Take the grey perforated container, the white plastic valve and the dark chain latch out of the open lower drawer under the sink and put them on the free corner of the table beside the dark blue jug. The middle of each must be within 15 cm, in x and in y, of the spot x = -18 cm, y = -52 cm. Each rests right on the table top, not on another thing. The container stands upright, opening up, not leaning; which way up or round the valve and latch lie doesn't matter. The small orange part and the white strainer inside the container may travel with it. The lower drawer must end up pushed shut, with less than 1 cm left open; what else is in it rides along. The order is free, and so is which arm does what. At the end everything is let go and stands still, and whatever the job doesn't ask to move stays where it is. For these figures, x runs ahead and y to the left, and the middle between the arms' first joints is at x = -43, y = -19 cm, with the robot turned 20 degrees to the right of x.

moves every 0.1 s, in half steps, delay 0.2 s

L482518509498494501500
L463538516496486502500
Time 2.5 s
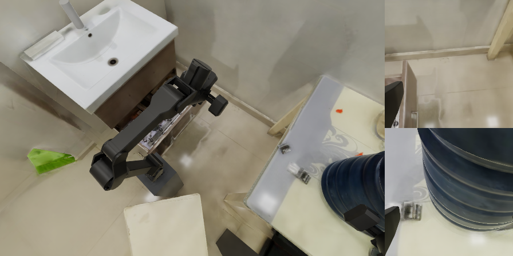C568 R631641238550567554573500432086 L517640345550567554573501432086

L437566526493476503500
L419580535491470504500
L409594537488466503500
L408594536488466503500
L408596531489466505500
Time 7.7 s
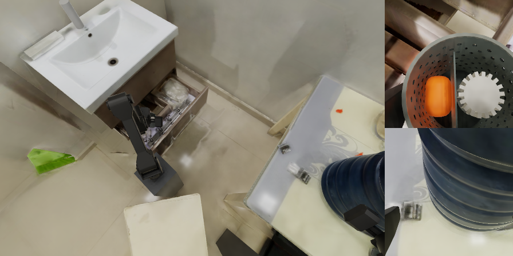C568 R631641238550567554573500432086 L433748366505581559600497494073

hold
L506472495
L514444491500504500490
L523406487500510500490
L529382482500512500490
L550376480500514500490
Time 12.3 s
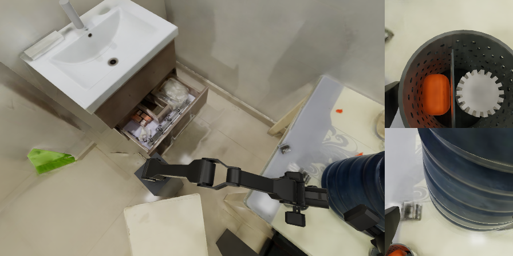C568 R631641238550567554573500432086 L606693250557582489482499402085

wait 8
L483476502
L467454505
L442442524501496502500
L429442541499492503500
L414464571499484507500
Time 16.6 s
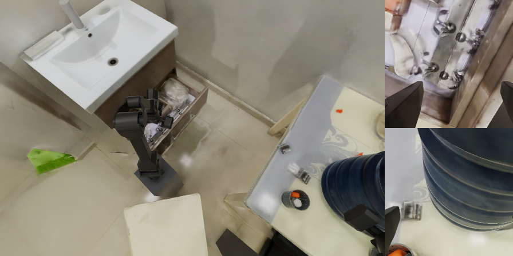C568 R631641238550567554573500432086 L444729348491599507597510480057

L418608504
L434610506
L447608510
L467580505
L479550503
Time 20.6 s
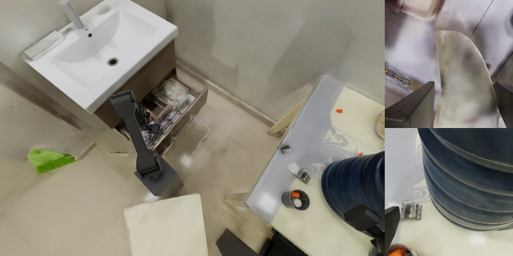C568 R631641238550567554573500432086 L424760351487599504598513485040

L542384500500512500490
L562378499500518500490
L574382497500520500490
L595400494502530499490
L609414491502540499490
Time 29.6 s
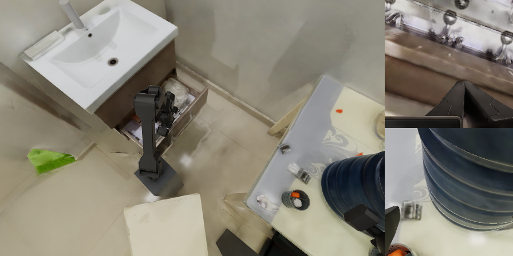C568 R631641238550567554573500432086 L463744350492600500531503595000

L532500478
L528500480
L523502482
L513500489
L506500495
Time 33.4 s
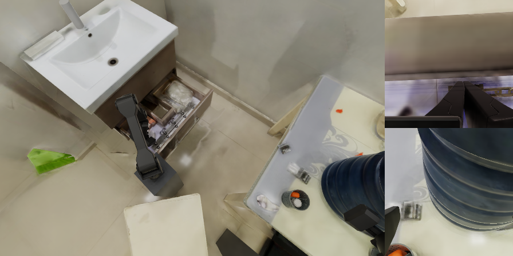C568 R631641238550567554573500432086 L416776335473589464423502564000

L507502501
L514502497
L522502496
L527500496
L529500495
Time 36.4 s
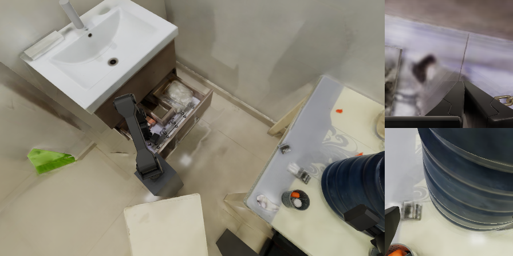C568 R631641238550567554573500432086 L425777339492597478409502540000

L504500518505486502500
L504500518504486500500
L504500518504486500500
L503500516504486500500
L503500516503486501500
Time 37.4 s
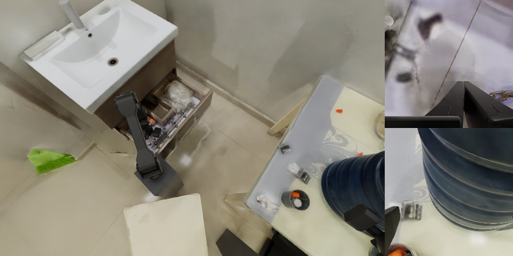C568 R631641238550567554573500432086 L426774345494598482403498525001

L502494513498570501500
L501492511496572502514
L501492511496572500507
L501492511496572500514
L501494511497572499508
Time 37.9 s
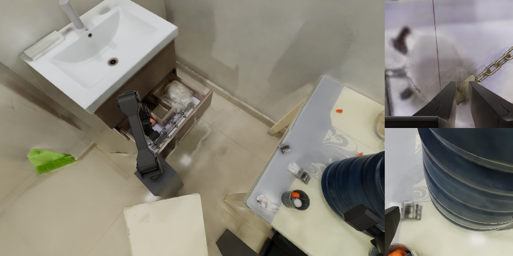C568 R631641238550567554573500432086 L426772347485598486434501575016

L502494508498556501509
L501496506498540501500
L499498503500518500500
hold
hold
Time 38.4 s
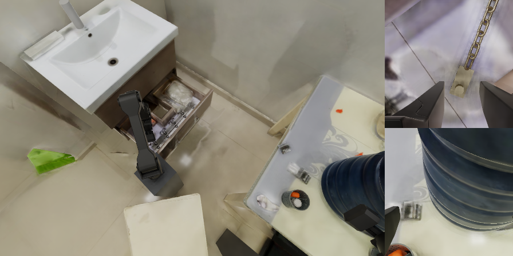C568 R631641238550567554573500432086 L425771349482598491472503596026

hold
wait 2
L505508502500494500500
L510518502500488500500
L510520502500490500500
L507516501500492500500
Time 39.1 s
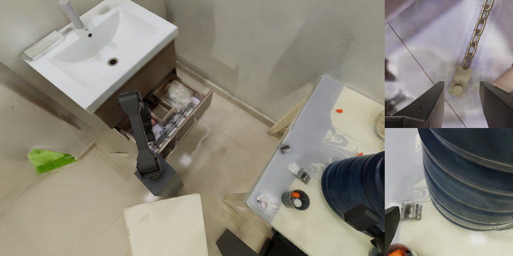C568 R631641238550567554573500432086 L426773349482598491468503595026

L501516502
L497518499
L497516499
L497510499
L499506498500500500489
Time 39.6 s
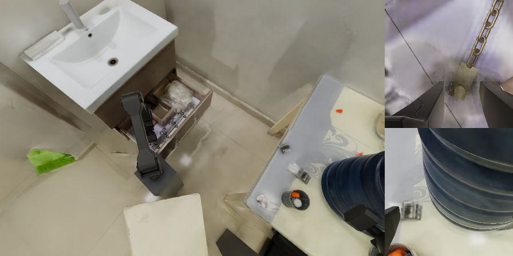C568 R631641238550567554573500432086 L426777349482598490464503593026

L501504497500500500489
L502502499500500500479
L500502500500500500487
L500502500498500501490
L501502497497500499491
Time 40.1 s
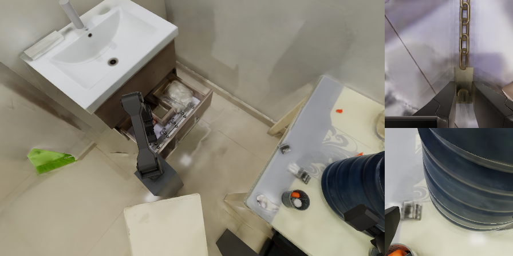C568 R631641238550567554573500432086 L426777349482598491464502593010

L500500500500500500491
hold
hold
L503490501
L504480503
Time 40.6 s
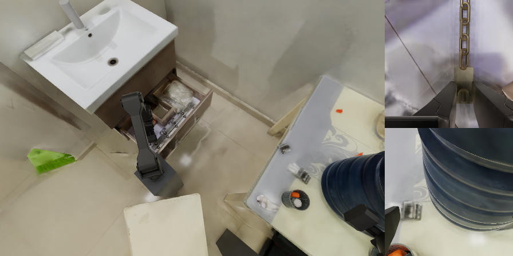C568 R631641238550567554573500432086 L426777349482598490464503593010

L513458500
L524440495
L518458496
L505484497
hold
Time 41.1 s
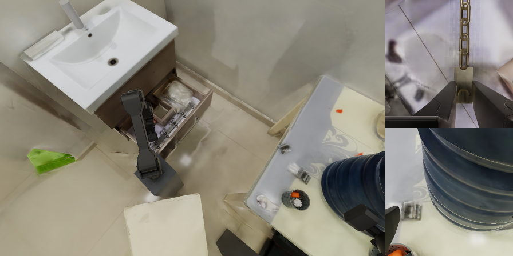C568 R631641238550567554573500432086 L430769349482598490464503593010

hold
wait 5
L508474498500506500491
L514446497500512500491
L525406501502520499491
L534380497500526500491
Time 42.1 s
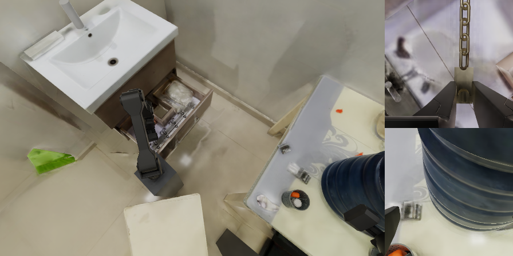C568 R631641238550567554573500432086 L431763349482598491468502595009

L546370509500556500491
L553372518500584500491
L573386518500594500491
L589400510500592500491
L610420498500588500491
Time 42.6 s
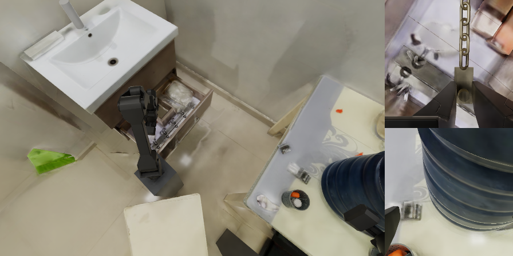C568 R631641238550567554573500432086 L442733352481598502521502598009

L620432491500588500491
L628440484500586500491
L629444482500584500491
L628446475498582501491
L628446471500580500491
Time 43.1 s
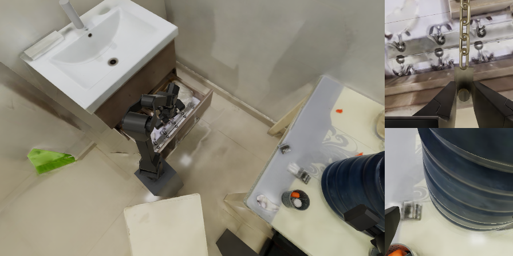C568 R631641238550567554573500432086 L471716351488598514582502557009

L625450459500578500491
L622454449500578500491
L621460439500576500491
L619460433499572498491
L612466423500566500491
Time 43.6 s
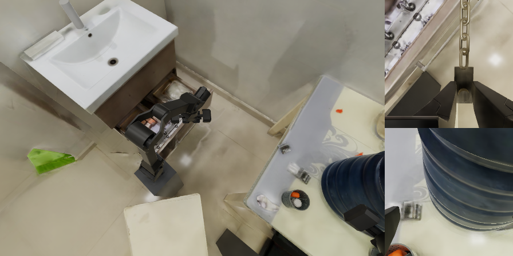C568 R631641238550567554573500432086 L502704341500598517600501491009

L611466417500564500491
L605472409500562500491
L603476405500560500491
L599480401500558500491
L599478401500558500491
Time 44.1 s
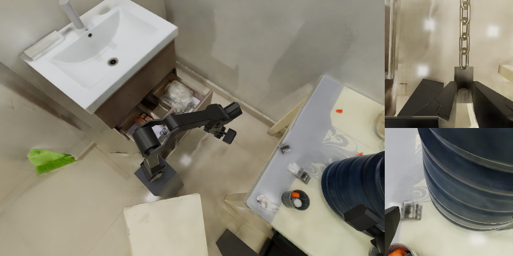C568 R631641238550567554573500432086 L530697321510599514580501440009

L596480400500558500491
L596482400500560500491
L598486399500564500491
L600490400500566500491
L601502402501550497491
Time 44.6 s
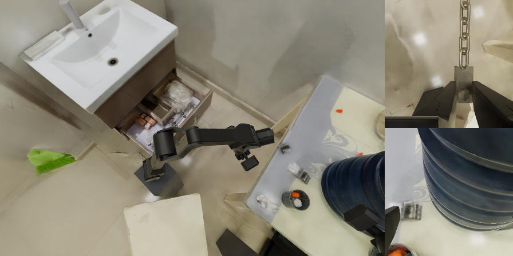C568 R631641238550567554573500432086 L555693296515599507538500408009

L601510402500536496491
L594522410499528494491
L588530420499530494491
L563536447500522496491
L542536468501512497491
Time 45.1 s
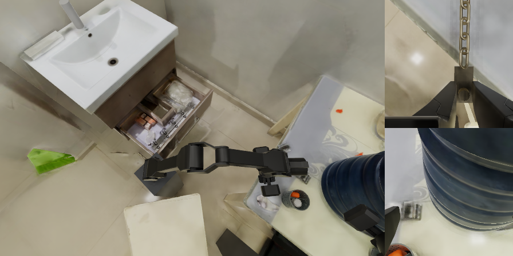C568 R631641238550567554573500432086 L579697273520598500504499400009

L522534490
L515532495
L506518499500500500517
L502506499500500500517
L500500500500500500515
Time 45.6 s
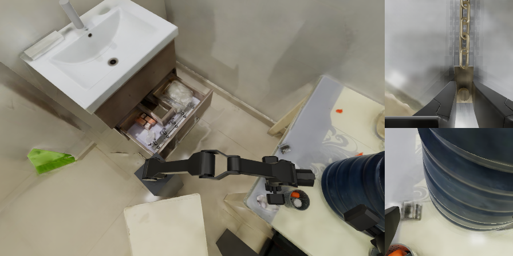C568 R631641238550567554573500432086 L585705269521598499498499400010

hold
hold
hold
hold
hold
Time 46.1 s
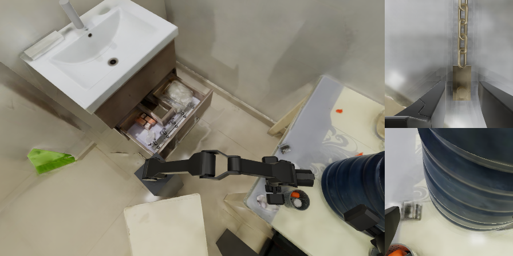C568 R631641238550567554573500432086 L585705269521598499498499400024

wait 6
L497470499
L497442499
L478428519500494496496
L457430543499488494500
L428464575501480493486
L411494592502476490492
L403518598502472490485
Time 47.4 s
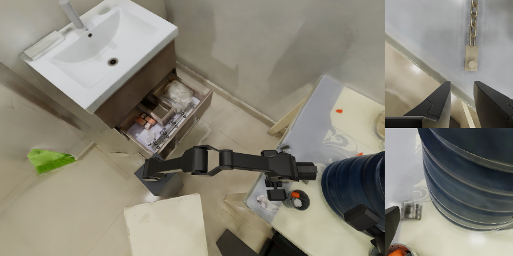C568 R631641238550567554573500432086 L577690276524597500505499400014

L404524600500472491500
L408534598501458493500
L409544596500446496500
L411554592501440497500
L414558593502442499500
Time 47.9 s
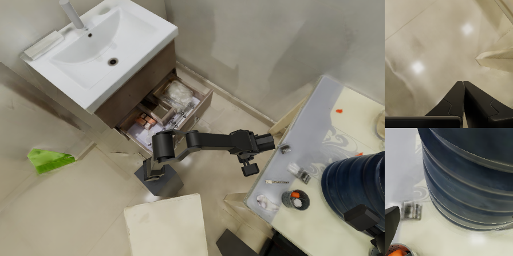C568 R631641238550567554573500432086 L553697301529595511537499407000

L414562593504444498500
L414562593502444499500
L414564589501442497500
L412568585501440497500
L407576574504442498500
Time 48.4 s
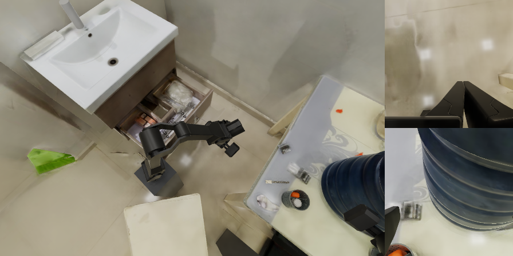C568 R631641238550567554573500432086 L530712324521594526577501436000

L407582565504446498500
L406590548502450499500
L406594539502456499500
L406600526504458500500
L407602519504456500500
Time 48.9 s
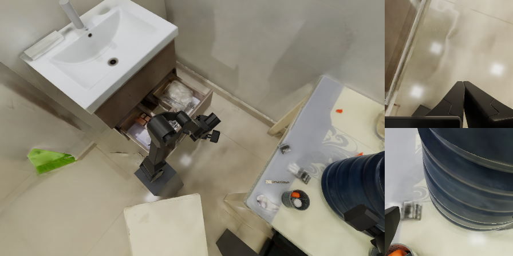C568 R631641238550567554573500432086 L507733337507594535597501477000

L410580526504458500500
L415558535504460498500
L434530534504470500500
L456510528503478501500
L481500516502490499500
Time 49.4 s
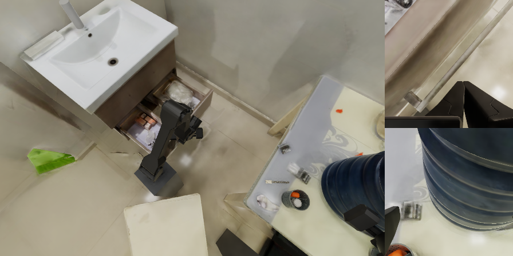C568 R631641238550567554573500432086 L486750343495592539599501511000

L494500505
hold
hold
hold
L489502510501496502500
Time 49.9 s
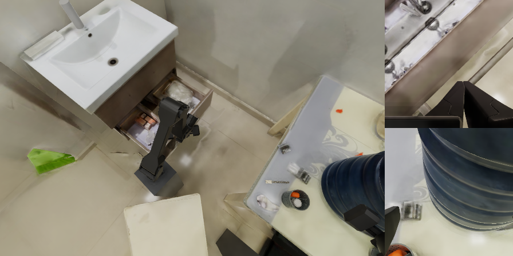C568 R631641238550567554573500432086 L483750345493592539599501515000

L477502520501492502500
L458500532505488502500
L445500538511488504500
L430502543516486506500
L420502546517484507500
L414502546517482507500
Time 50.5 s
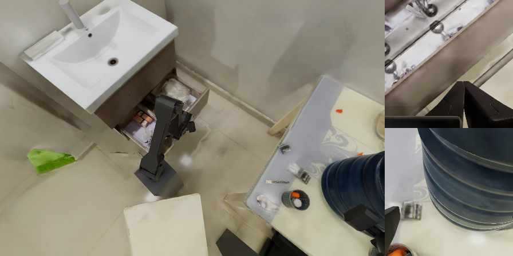C568 R631641238550567554573500432086 L474751353489589544597500523000

L411502546518482509500
L414502548520484508500
L413502549519484506500
L414502551520484508500
L414502553520482510500
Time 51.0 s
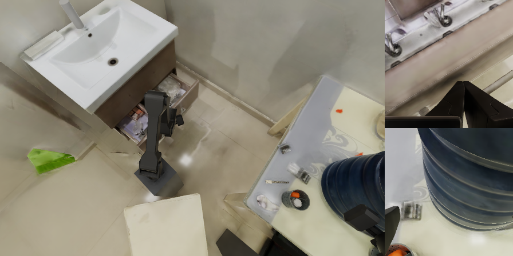C568 R631641238550567554573500432086 L454751364478580556593500537000

L418504555524484513500
L421506556525484515500
L422506556525484515500
L426504554524486513500
L440504545518490509500
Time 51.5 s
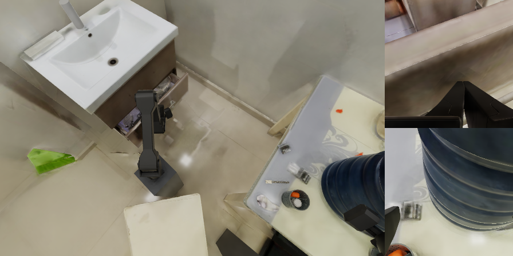C568 R631641238550567554573500432086 L434753378462565566587501549000

L449504536511494508500
L468504522504496505500
L482502513
L486500509
L487500511
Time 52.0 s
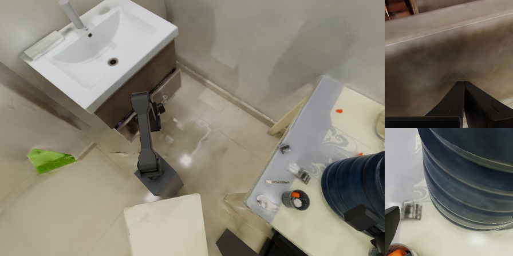C568 R631641238550567554573500432086 L424755385455556569585502553000

L486500511
L486500509
L491498509
L500500500500500500500
L500500500
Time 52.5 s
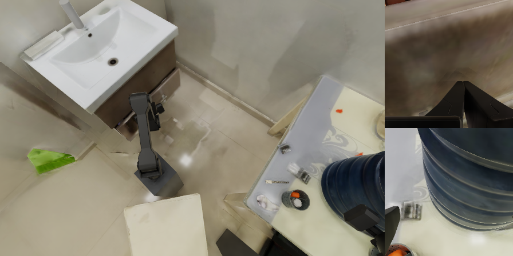C568 R631641238550567554573500432086 L423757384456559567585503553000

L501504493
hold
hold
hold
L515488490497500499500
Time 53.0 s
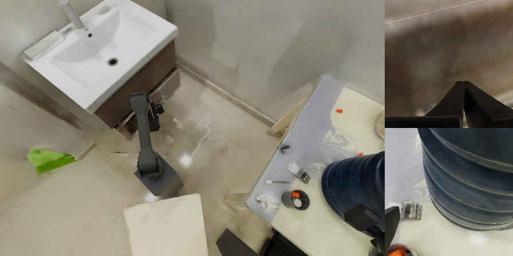C568 R631641238550567554573500432086 L422757385456559568585502553000

L530476483496500497500
L546462471493502495514
L552458466492502493507
L557450457487506491528
L559448451480508487518
L558448450479510488540
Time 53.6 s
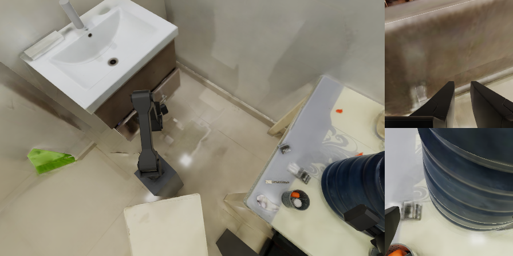C568 R631641238550567554573500432086 L433747378460565565586502551011

L556452451480510490520
L539466466487506491520
L524478477492504493505
L510490488496502497505
L503496496
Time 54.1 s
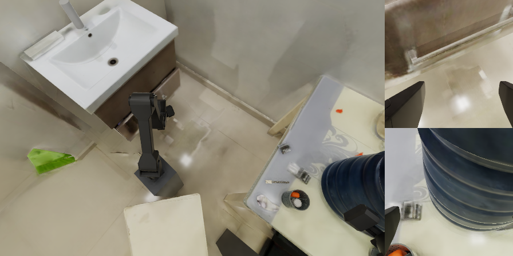C568 R631641238550567554573500432086 L444737368470576557589501545061

hold
hold
hold
hold
hold
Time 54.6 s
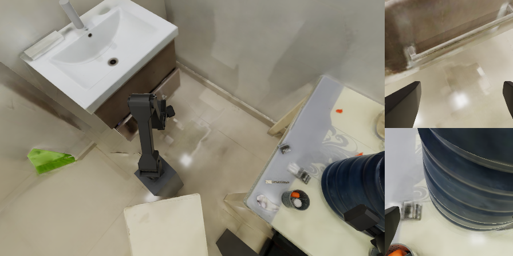C568 R631641238550567554573500432086 L445737368471577557589501545061

hold
hold
hold
hold
hold
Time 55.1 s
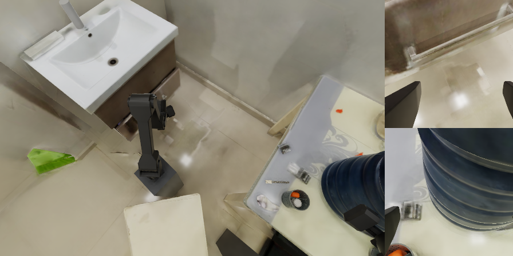C568 R631641238550567554573500432086 L445736368471577557589501545061

hold
hold
hold
hold
hold
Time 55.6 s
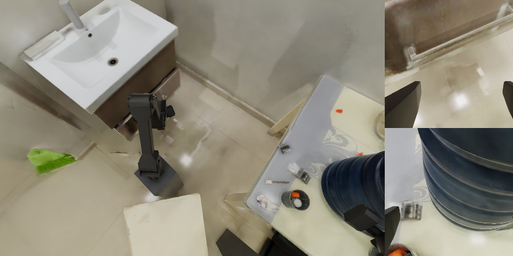C568 R631641238550567554573500432086 L445736368471577557589501545061

done
